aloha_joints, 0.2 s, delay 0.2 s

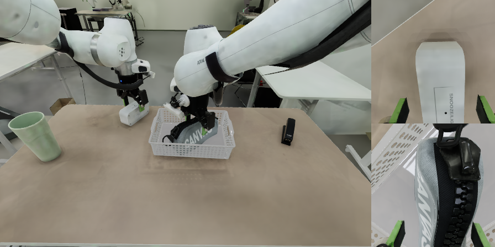R joints 38 22 -4 -104 0 126 -94, 528 -37 59, 0 0 -100, 74 67 0, 81. L joints -18 30 4 -90 -2 121 18, 666 229 53, 0 0 -100, -49 -87 0, 82. Camera 26 8 485, 78 -1 -63, 0 -100 2
[-0.308, 0.528, 0.067, -1.578, -0.041, 2.109, 0.316, 1.00, 0.670, 0.381, -0.064, -1.810, -0.006, 2.205, -1.647, 0.99]

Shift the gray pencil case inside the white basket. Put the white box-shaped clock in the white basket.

[-0.305, 0.531, 0.064, -1.576, -0.038, 2.109, 0.312, 0.95, 0.668, 0.384, -0.061, -1.805, -0.006, 2.205, -1.644, 0.95]
